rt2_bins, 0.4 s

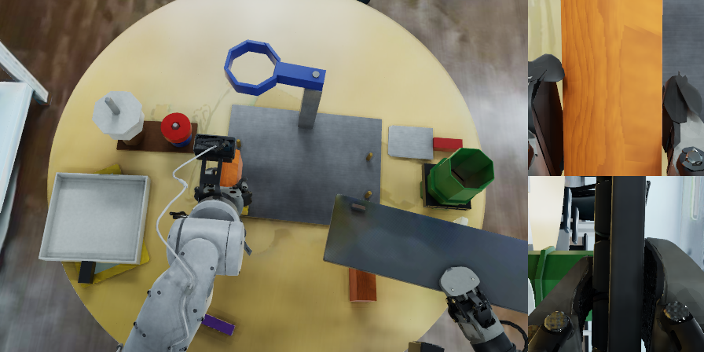R 338 -282 170, 82 58 -1, 0 1 100, 22. L 456 131 126, 64 6 -77, 8 -100 -1, 44. Camera 221 22 918, 31 5 -95, 16 -99 0

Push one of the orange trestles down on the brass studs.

0 128 128 128 128 128 128 255 163 133 120 128 129 124 255
